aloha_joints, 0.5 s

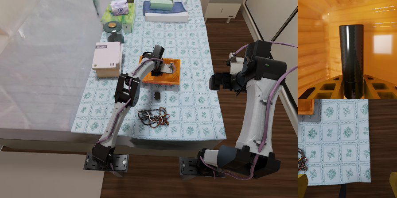R joints -14 76 97 -85 -6 -12, 266 -278 310, 45 0 -89, -1 -100 -1, 94. L joints -22 154 139 -43 4 73, 581 -21 26, 45 -26 -85, -88 5 -48, 20. Camera -138 14 843, 52 3 -85, 5 -100 0
[-0.392, 2.694, 2.420, -0.749, 0.074, 1.273, 0.21, -0.241, 1.331, 1.693, -1.475, -0.106, -0.204, 1.00]

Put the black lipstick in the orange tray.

[-0.394, 2.700, 2.406, -0.728, 0.073, 1.276, 0.13, -0.241, 1.331, 1.693, -1.476, -0.106, -0.204, 1.00]
